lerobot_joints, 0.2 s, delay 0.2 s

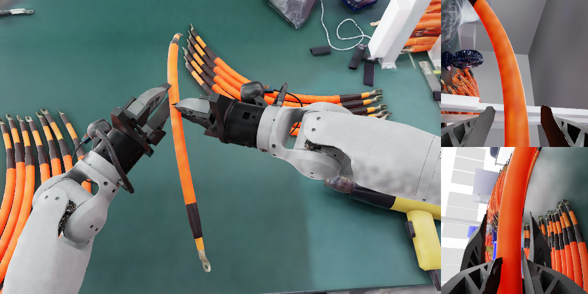R joints -12 -48 -12 -96 155 6 8, 510 84 254, 43 88 -20, 7 -25 -97, 17. L joints 85 -63 -78 -97 -128 25 1, 542 101 252, 77 -63 14, -3 17 98, 41. Camera 106 30 804, 50 -3 -86, -6 -100 0
{"right_j1.pos": -11.8, "right_j2.pos": -47.7, "right_j3.pos": -11.6, "right_j4.pos": -95.6, "right_j5.pos": 154.5, "right_j6.pos": 6.4, "right_j7.pos": 8.3, "right_grip.pos": 21, "left_j1.pos": 85.3, "left_j2.pos": -63.1, "left_j3.pos": -77.9, "left_j4.pos": -97.0, "left_j5.pos": -127.6, "left_j6.pos": 25.4, "left_j7.pos": 1.2, "left_grip.pos": 50}

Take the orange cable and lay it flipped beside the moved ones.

{"right_j1.pos": -11.8, "right_j2.pos": -47.8, "right_j3.pos": -11.5, "right_j4.pos": -95.6, "right_j5.pos": 154.5, "right_j6.pos": 6.4, "right_j7.pos": 8.2, "right_grip.pos": 0, "left_j1.pos": 84.0, "left_j2.pos": -63.9, "left_j3.pos": -77.3, "left_j4.pos": -96.3, "left_j5.pos": -127.3, "left_j6.pos": 25.0, "left_j7.pos": 1.6, "left_grip.pos": 0}
